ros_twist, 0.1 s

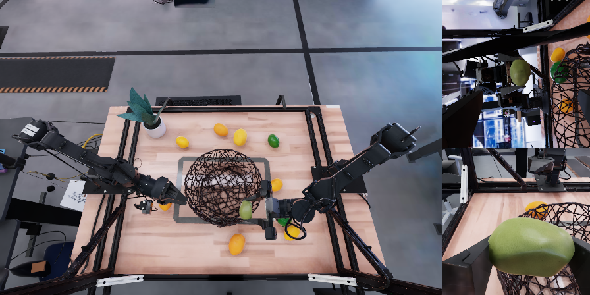R -160 -67 215, 1 94 -34, 100 -1 -2, 55. L -133 135 246, -35 -92 -18, 4 17 -98, 79. Camera -253 14 919, 41 0 -91, 0 -100 0

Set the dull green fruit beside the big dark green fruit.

right_twist: {linear: {x: 0.052, y: -0.243, z: -0.073}, angular: {x: -1.23, y: -0.10, z: 0.05}}
right_gripper: {position: 0.015}
left_twist: {linear: {x: 0.017, y: 0.043, z: 0.011}, angular: {x: 0.00, y: 0.00, z: 0.00}}
left_gripper: {position: 0.080}
